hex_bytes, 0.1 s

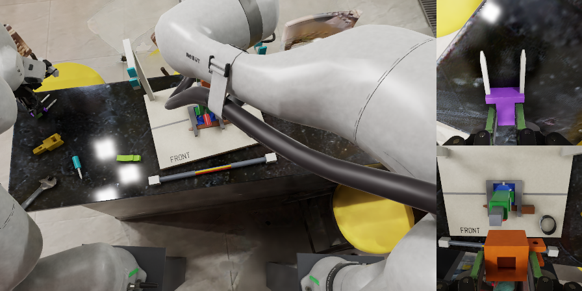R -29 625 392, -4 100 -2, 96 4 26, 45. L -606 900 424, -15 97 -21, 81 0 -59, 18. Camera 917, -1 95 32, 100 1 0

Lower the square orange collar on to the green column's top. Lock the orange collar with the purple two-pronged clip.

81B7D3827800800800F37800800800800800800FF9
